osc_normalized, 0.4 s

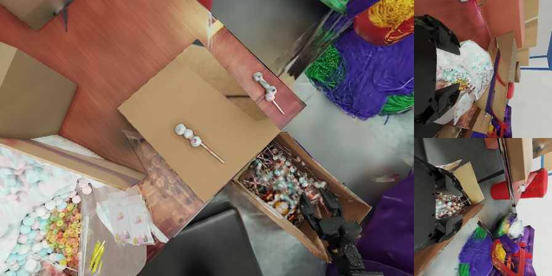R 139 -520 -77, 77 -14 -62, -18 -98 1, 56. L 268 442 269, 76 -33 -57, -39 -92 2, 82. Camera 433 -155 841, 2 -9 -100, -36 -93 8

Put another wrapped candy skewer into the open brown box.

[0.030, 0.035, 0.039, 0.003, 0.002, 0.021, -0.36, 0.000, 0.000, 0.000, 0.000, 0.000, 0.000, -1.00]
